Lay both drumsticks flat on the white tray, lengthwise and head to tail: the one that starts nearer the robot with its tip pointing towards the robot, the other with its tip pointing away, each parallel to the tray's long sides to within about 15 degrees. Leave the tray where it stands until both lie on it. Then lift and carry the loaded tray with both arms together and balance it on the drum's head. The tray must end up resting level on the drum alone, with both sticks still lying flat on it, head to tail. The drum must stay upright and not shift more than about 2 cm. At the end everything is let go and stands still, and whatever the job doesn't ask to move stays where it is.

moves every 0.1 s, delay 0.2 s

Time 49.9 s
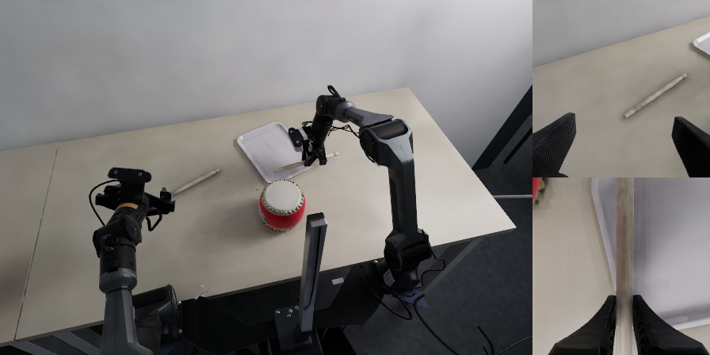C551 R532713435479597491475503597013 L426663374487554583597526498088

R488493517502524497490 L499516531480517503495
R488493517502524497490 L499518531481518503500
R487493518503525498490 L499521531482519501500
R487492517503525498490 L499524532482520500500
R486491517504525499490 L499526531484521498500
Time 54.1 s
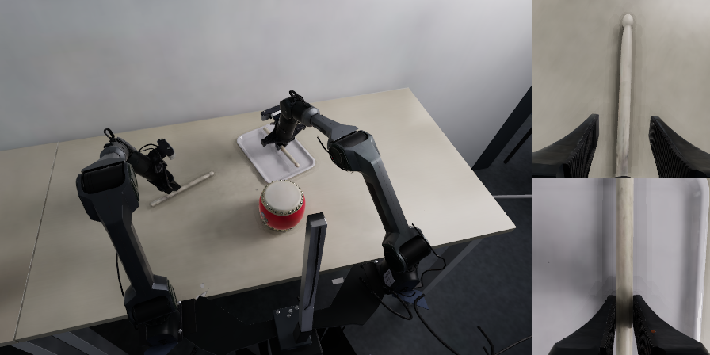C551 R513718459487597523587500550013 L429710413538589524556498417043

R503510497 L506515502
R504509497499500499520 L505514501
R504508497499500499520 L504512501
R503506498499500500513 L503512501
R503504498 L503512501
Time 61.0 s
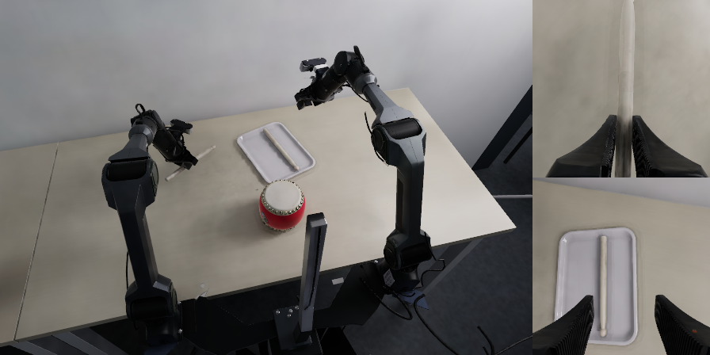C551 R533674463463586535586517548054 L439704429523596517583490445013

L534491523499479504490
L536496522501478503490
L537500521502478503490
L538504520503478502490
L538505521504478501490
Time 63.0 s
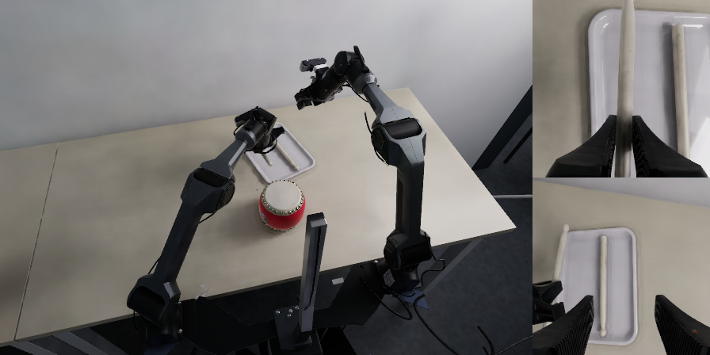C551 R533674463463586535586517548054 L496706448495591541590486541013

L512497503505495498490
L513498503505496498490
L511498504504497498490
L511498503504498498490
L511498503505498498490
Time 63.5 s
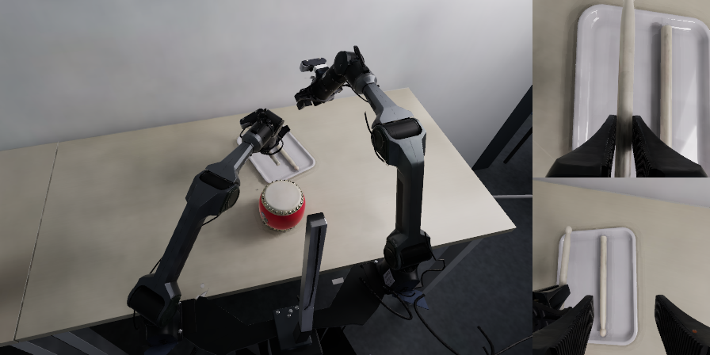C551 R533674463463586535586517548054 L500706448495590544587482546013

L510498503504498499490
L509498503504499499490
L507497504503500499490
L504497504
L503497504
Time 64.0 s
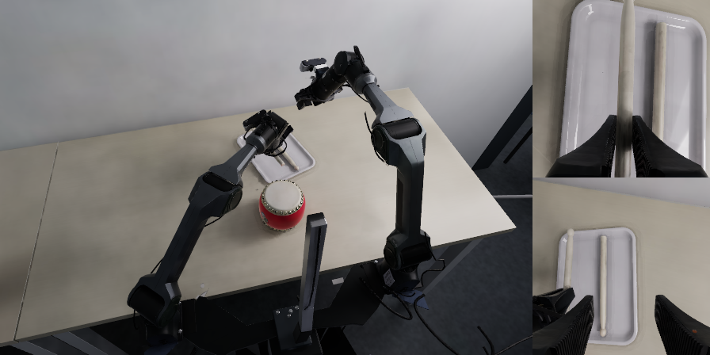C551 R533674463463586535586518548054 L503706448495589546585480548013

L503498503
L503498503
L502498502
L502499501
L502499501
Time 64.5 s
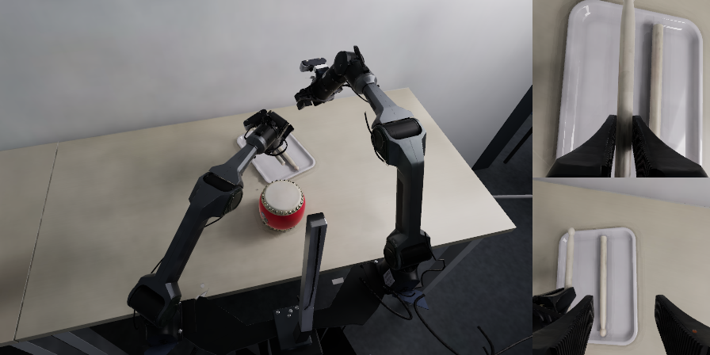C551 R533674463463586535586518548054 L503706448496588547585479548013

hold
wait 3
L502506501
L503514501
L504520500
L503523499
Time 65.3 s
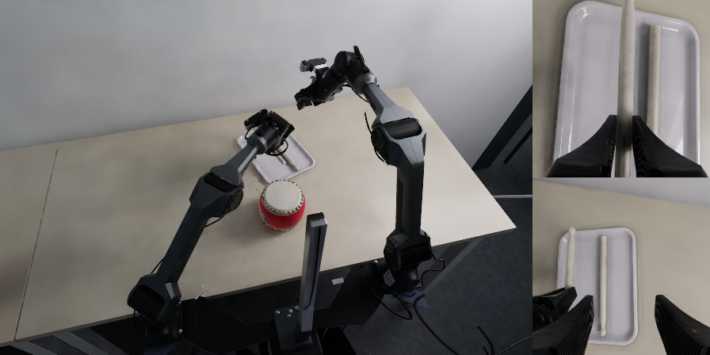C551 R533674463463586535586518548054 L504706449496588548585478548013

L502522498499501501490
L501516498
L500513499
L499511499
L499512499
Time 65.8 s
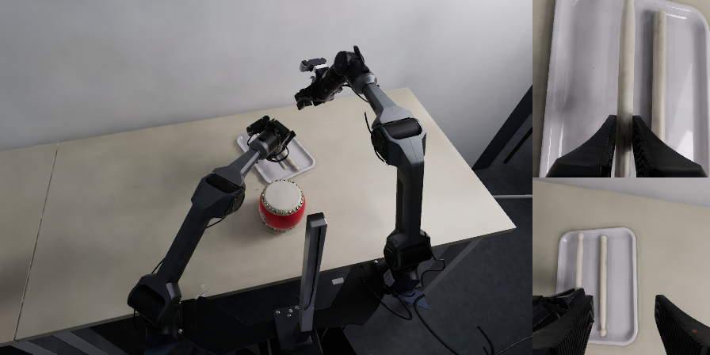C551 R533674463463586535586518548054 L505713449496587549585478547013

L499513498
L499513498
L499513498
L498510498499500501521
L498507497499500501521
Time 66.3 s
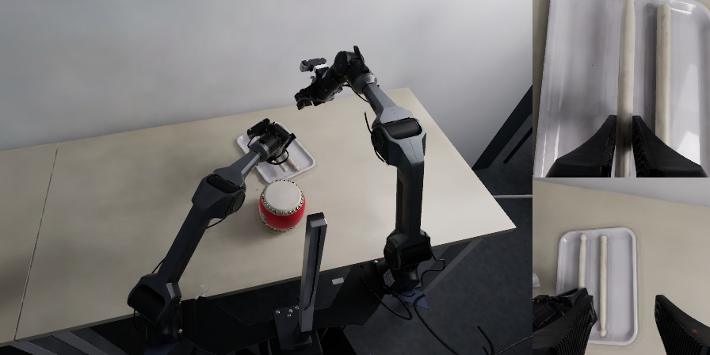C551 R533674463463586535586518548054 L506716449496587549585477547013

L498505497499500501515
L499504498
L499502498
L499501498
L499501498
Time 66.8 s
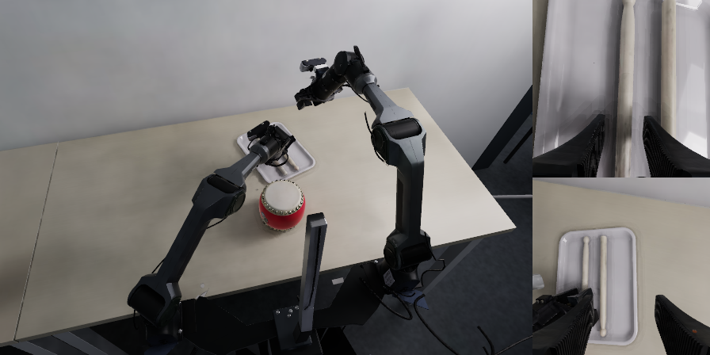C551 R533674463463586535586518548054 L505718449496587549586478547033

L499501499
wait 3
R498507501500499501500 L499492498
R496515502500498502500 L498485497
R493526503500497504500 L491477495498502497506
R492534505501498506500 L485473494497504494506
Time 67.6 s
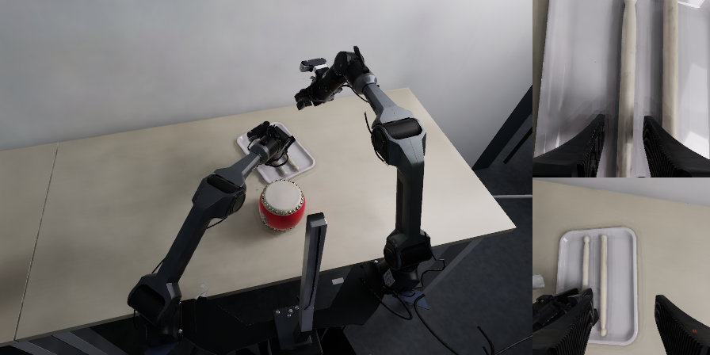C551 R533675463462586534585518549054 L505717449496587548586478547033

R494538506502499506500 L476476492496505490510
R496539506502500506500 L468479493497504488507
R499537505503502505500 L466483492499502488508
R501534504503502505500 L472486491501501489506
R501523504503502503500 L482489494502501492500
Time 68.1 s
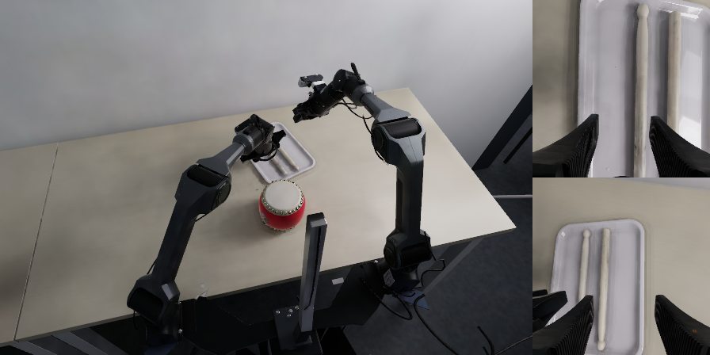C551 R531690463456583533583524551054 L497709444506590543585473545047

R503518503503503502500 L489491496502501494500
R504516502502503501500 L492492496502500495500
R504515502502503501500 L491493497502499495500
R503510502 L493493499502499496500
R503509502 L494494501502499497505
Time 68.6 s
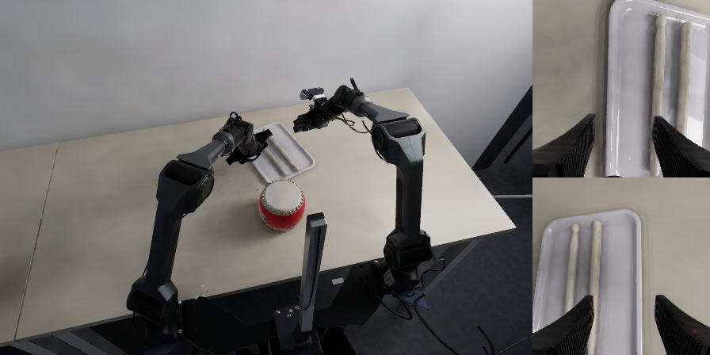C551 R531700463453581535583526549054 L489706441514589543583466544051

R504509501 L495495501502500498505
R504510500501502500500 L496495501
R504510500 L495495501501500498500
R503507501 L496495501
R503506501 L497496502
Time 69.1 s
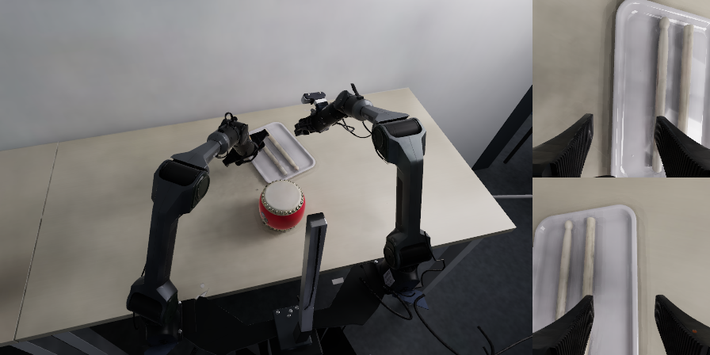C551 R533704463453581537584526548054 L487705440516588544582464544055

R503507501501502500500 L499496502
R503506500 L499496502
R502504501 L499496502
R501502501 L499496503
R501501501 L499497502
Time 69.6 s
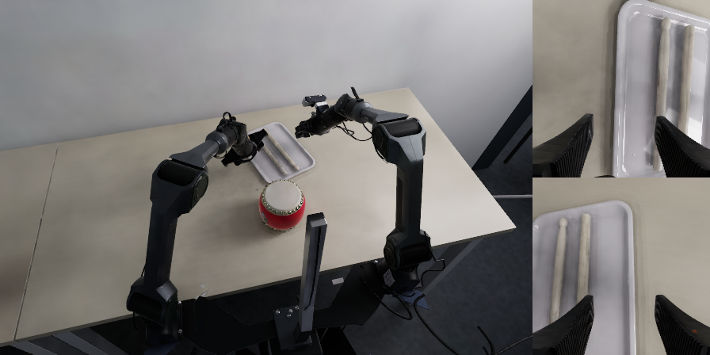C551 R533706463454580537584526547054 L487705439516588544582463544055

L500498502
R501501501
hold
hold
hold
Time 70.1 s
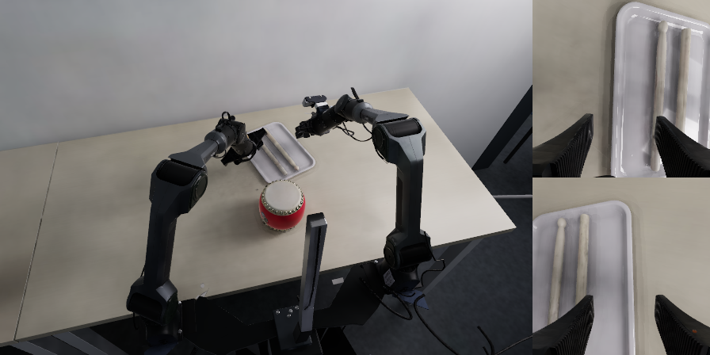C551 R533706463454580538584526547054 L487704440517588545581462544055

hold
R496508503500500500491 L502508504501499499489
R492516507500500500491 L503516507501499499489
R488522509500500500483 L504524510500499500483
R487520511501499500487 L504529509499499500488
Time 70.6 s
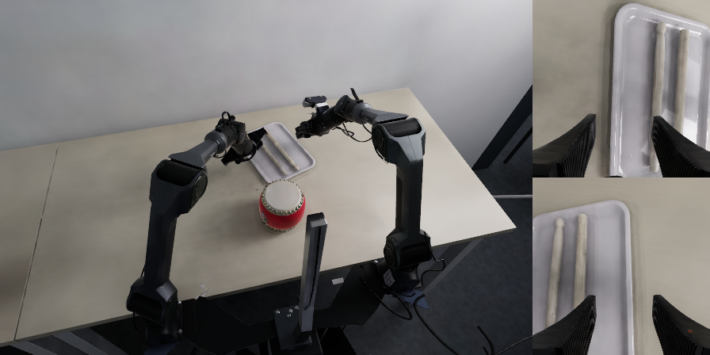C551 R534708463454580538585526546048 L487704441517587546581461544048

R486515510502499500494 L504527508498499500495
R488507508 L503518506
R490505507 L503514505
R492504506 L502512504
R492504505 L502513504
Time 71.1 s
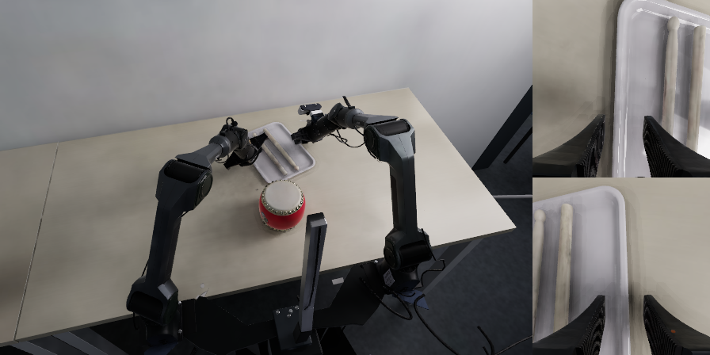C551 R531717466455581537585526545033 L488713443517588545581462544034

R492505505 L502513504
R492503505 L502512503
R492503505 L502511503
R493503504 L502511503
R493501504 L502509502
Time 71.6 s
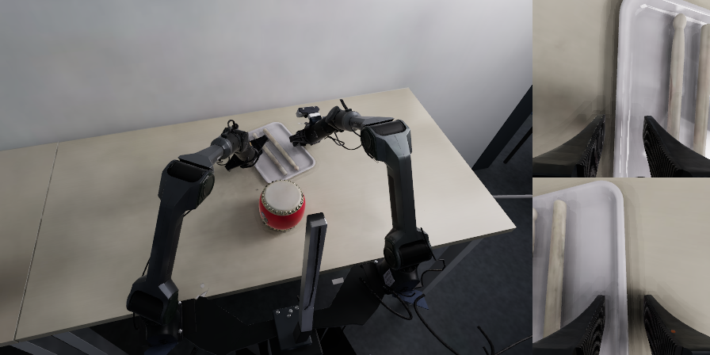C551 R530721467455581538585526545033 L488716445517588545581462544034

R494500503 L501507501
R495500501 L501505501
R495500500 L501505501
R495500500 L501505501
R495500500 L501505500
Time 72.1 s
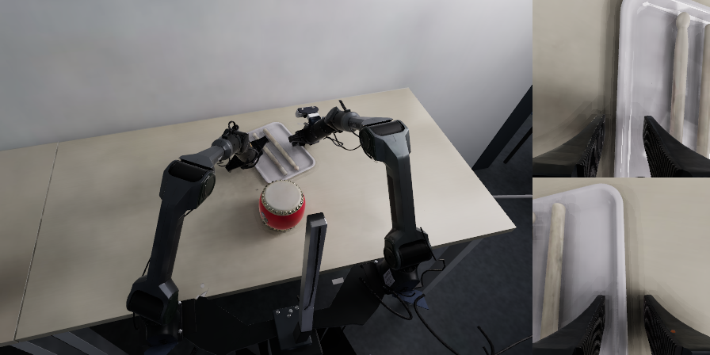C551 R529721468455580539585526545033 L488717445517587545581461544034

R496500500 L501504500
R497500500 L500502500
hold
hold
hold
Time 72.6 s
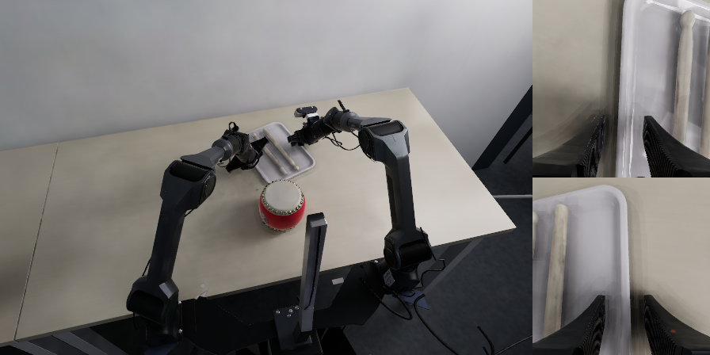C551 R528721468455580539585526546033 L488719445517588545581462545034

hold
R501501500499500500466 L499502499500500500466
R503502501499499500466 L498504499500500500466
R502501501500500500482 L498504499500500500482
R503503499500500500486 L499503498500500500493
R502503499500500500486 L499503498500500500493
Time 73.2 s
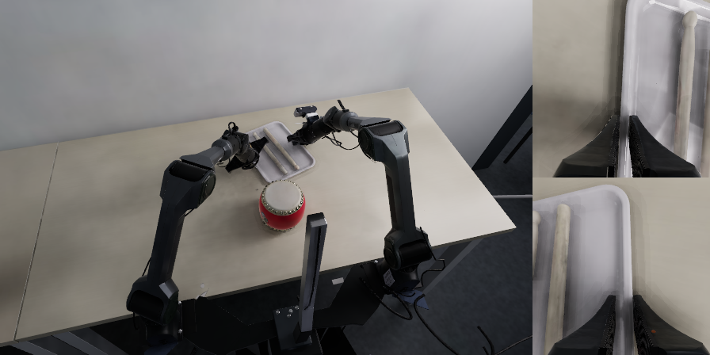C551 R528721468454580539585526546014 L488719445517588545580461545008

R503503499500500500486 L499503498500500500493
R503503499 L499503498
R503503499 L499503497
R503503499 L499503498
R502503499 L499503498
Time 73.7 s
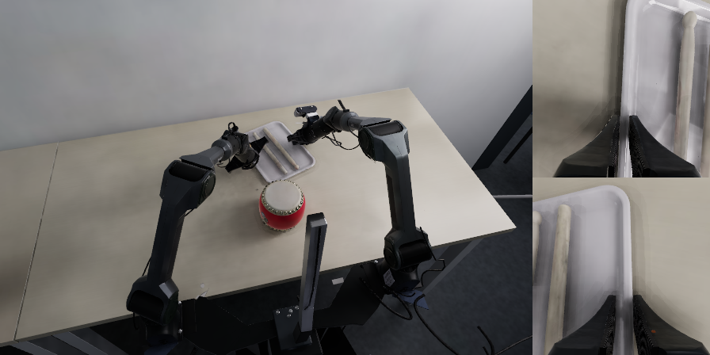C551 R528721468454580539584526547014 L488719446517587546580461545008

R502502499 L500503498
R502502499 L500503498
R502502499 L500502498
R501502499 L500502498
R501502499 L500502498
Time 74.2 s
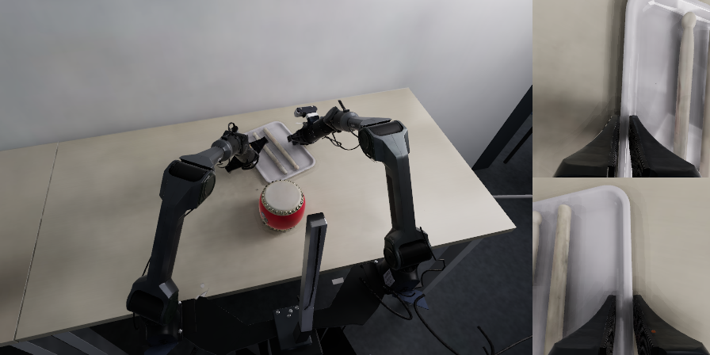C551 R528721468453580539584527546014 L488719446517587546580460544008

L500502498
L500502498
L500502498
L500502498
L500502499
L500502498
L500502498
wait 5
R500496500 L500497499
R500491500 L500492499
R500484500 L500485499
R500477500 L500478500
R499467501 L499468501
R499458503 L499459504
R498447506503500501490 L499448507503501500493
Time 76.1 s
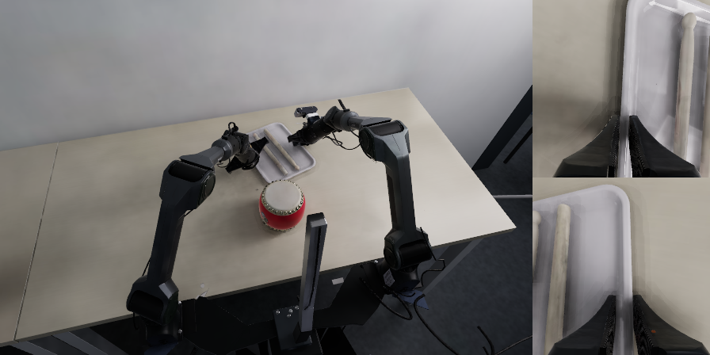C551 R528721467455581537585527546014 L488718444517588544580462546008

R497438510505500501490 L499440509505501500493
R497433512506500502490 L498436510506501500493
R497432511506500502490 L498435510507502500493
R497437506506501502490 L498439506507502500493
R498441501506501502490 L498443502507502500493
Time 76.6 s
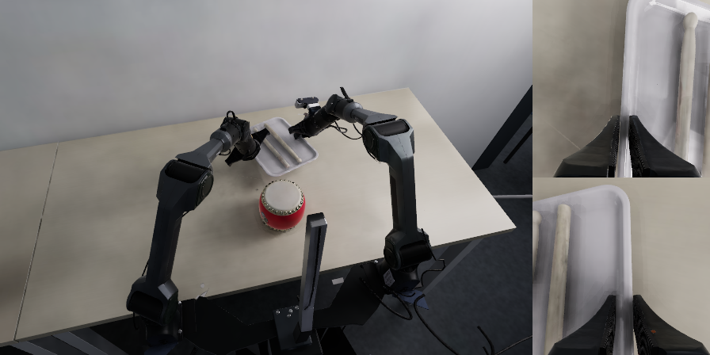C551 R529709465456583533585527545014 L489706442516590540580464548008

R499448494506501503490 L498450495506502500493
R499453490506501503490 L499454490506502500493
R500461483505501502490 L500462483506501500493
R500468477505501502490 L500469477506501500493
R501474473505501502490 L501475473506501500493
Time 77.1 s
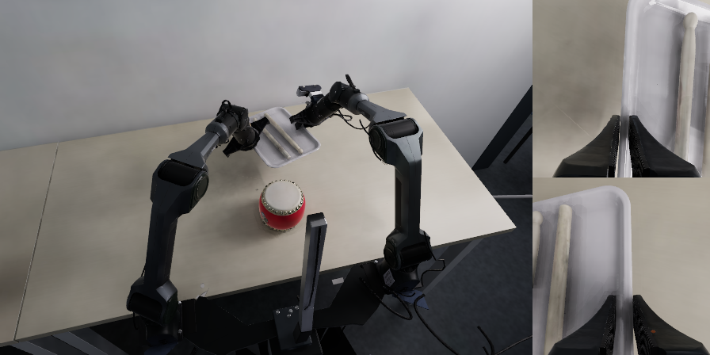C551 R529696462455583534585527546013 L489694439517590541580463548008

R501476471506501502490 L501478472507502500493
R500478471506501503490 L501479472508502500493
R500479471507501503490 L500479472508502500493
R500479471507501503490 L501479472508502500493
R501479472507501503490 L501480472508502500493
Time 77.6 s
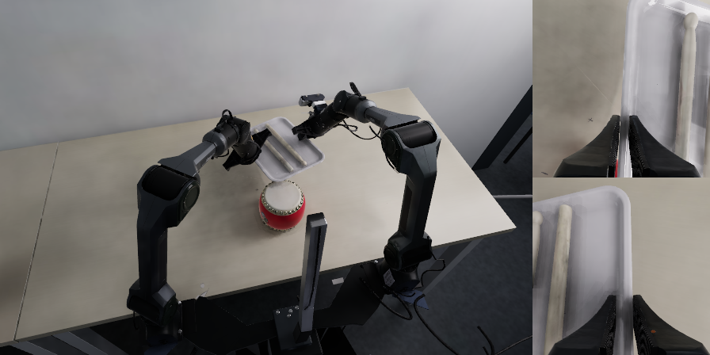C551 R530694446456584533585526546013 L490692423517590539579464549008

R501480472507501503490 L501480472508502500493
R501481471506501503490 L501481472508502500493
R501482471506501503490 L501481472507502500493
R501482471506502503490 L501482472507502500493
R501483471506502503490 L501483473507502500493
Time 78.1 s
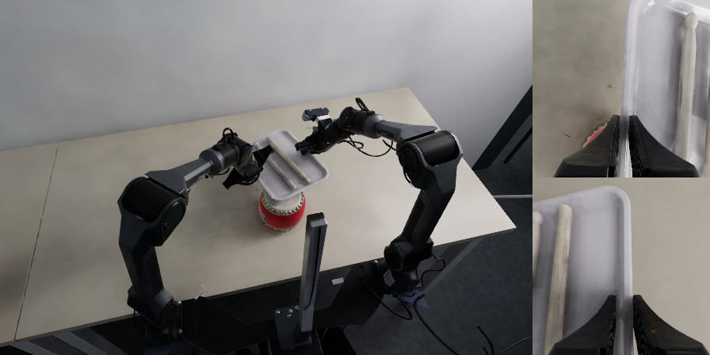C551 R531694429456583534584526547013 L491691406516590541579464549008

R501483472505502503490 L502483473507502500493
R501484475505501503490 L502484476507502500493
R501485478505501503490 L501485480506502499493
R500485487504502502490 L500485488506502499493
R500485491504502502490 L501485492506502499493
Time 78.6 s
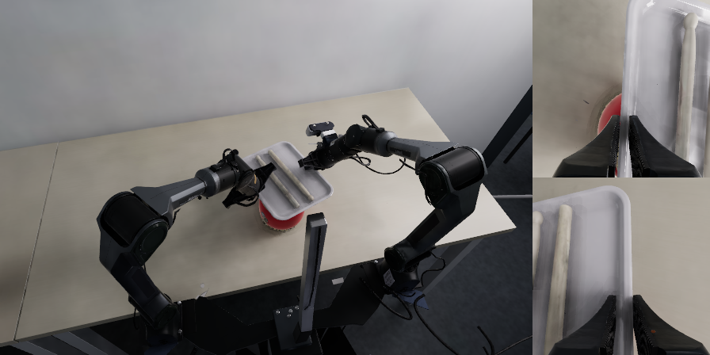C551 R532693414455582535584526547013 L492691390515589542580463548008

R500486493505502502490 L501485494506502499493
R500487493504502502490 L501485495505502500493
R500487497504501502490 L500486498505502500493
R499487499504501502490 L500485500505501499493
R499488498504501502490 L500485500505501499493
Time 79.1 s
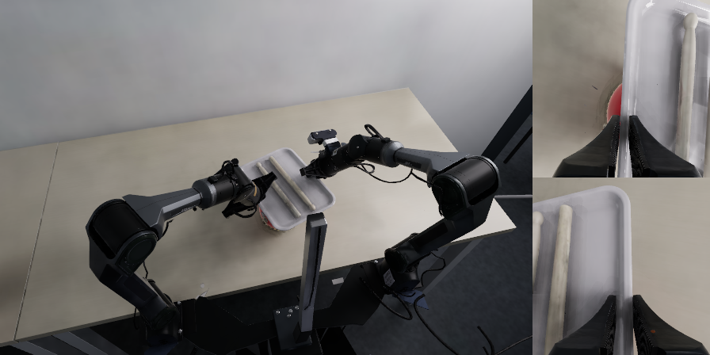C551 R532692407455582536585526546013 L492691384516589543580463547008

R499488497503501502490 L500485499505502499493
R499488500503501502490 L500485501505502499493
R499488500503501502490 L500485502505501499493
R500488500504501502490 L501485502505502499493
R500488501503501502490 L501485503504502499493
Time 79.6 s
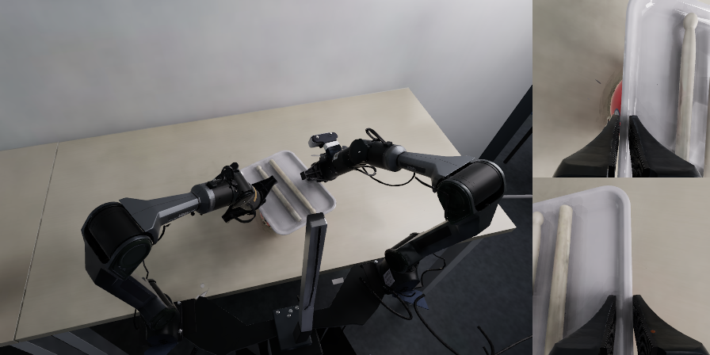C551 R532692404455582536585526547013 L492691381516589544580462547008

R499488503503501502490 L500485505504502500493
R499488505503501502490 L500485506504501500493
R499488505503501502490 L500485506504501499493
R498488505503501502490 L500484506504501499493
R498488505503501502490 L500485506504501499493
R499489505503501502490 L500486506504501499493
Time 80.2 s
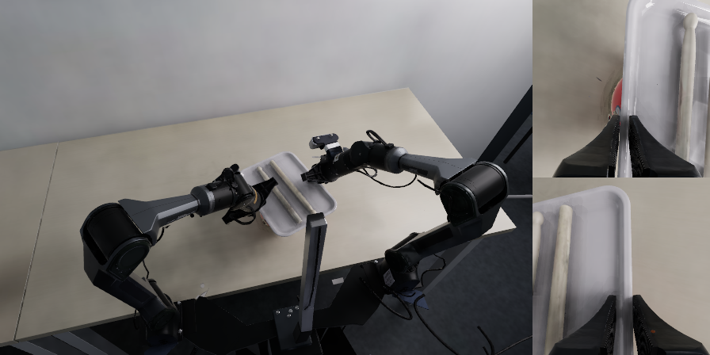C551 R533692403455582536585526546013 L493691380516588544580462547008

R499492505 L501489505503501499493
R500495504 L502492504
R500497503 L503495503
R500498503 L503496502
R500499502 L502497501
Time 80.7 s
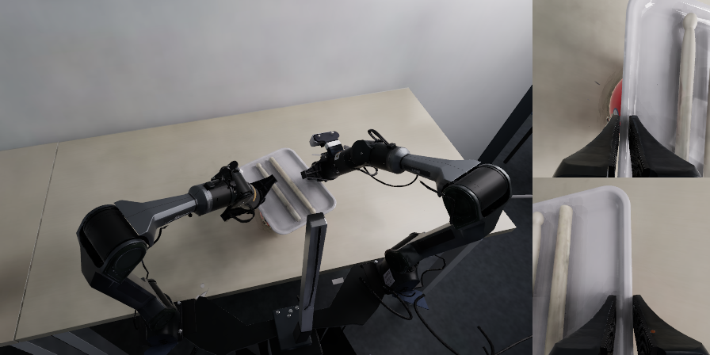C551 R532690403454580538585526546013 L492688381516588546581462545008

L502498501
L502499500
L502499500
L502499500
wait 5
R500504500 L501503500
R500507500 L501506500
R500510499 L500509499
R500513497 L500512498
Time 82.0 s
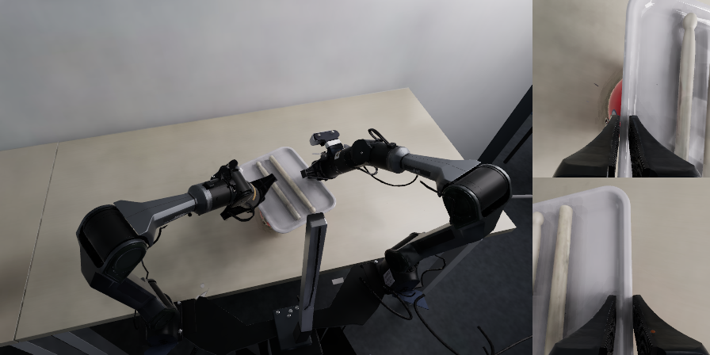C551 R532689404454580539585526547013 L492688381516587546581461545008

R499515497 L499514497
R499515497 L499513497
R499516496 L499514497
R499517496 L499515497
R500515496 L499513497
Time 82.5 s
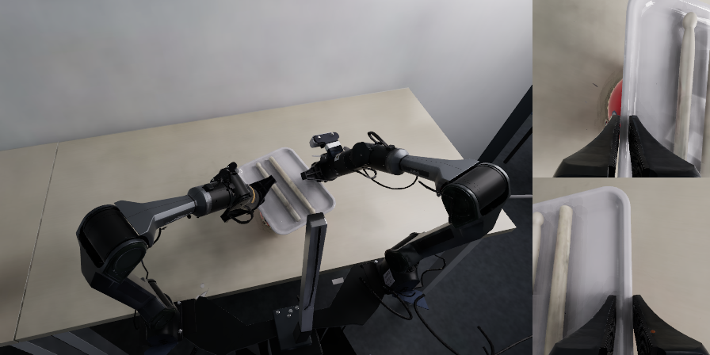C551 R532691404453579540584526547013 L492690381517586547580460544007

R500512496 L499511497
R500510496 L500508497
R500509496497500499522 L500508497499500502529
R500509496497500499522 L499508497499500502529
R499509494497500500517 L499508497499500502520
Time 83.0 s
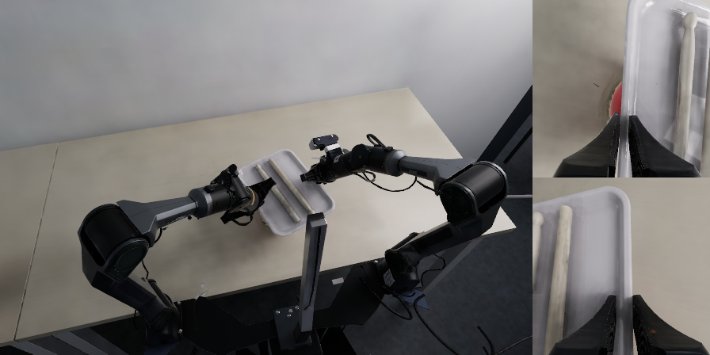C551 R532693405453579541584525548016 L492691381517586547580459545011

R499506492496500500500 L498508498
R498504494497500501500 L497508498
R497501495497500501500 L497508498
R498501496 L498507498
R498501497 L498505499
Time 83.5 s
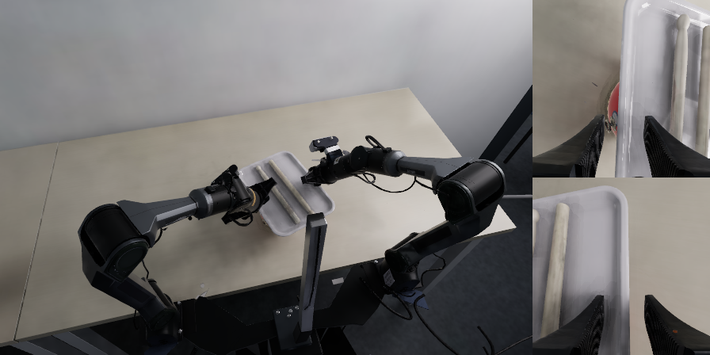C551 R533695405455579541585524548035 L492691381518586548580459545035

R499500498 L499502499
hold
hold
hold
hold
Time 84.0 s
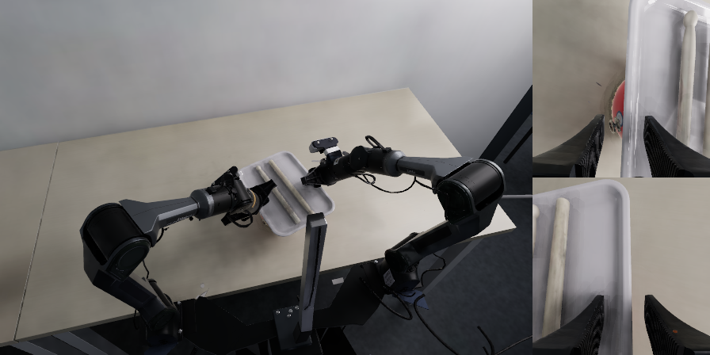C551 R533695404455580539584525547035 L492693381517587547580460545035

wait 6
R501492499 L499493498
R502485498 L498487497
R508477499 L494477493
R515472501 L492468491
R521473506502500499511 L486467488501501498512
R526475510502500499511 L481469486501501498512
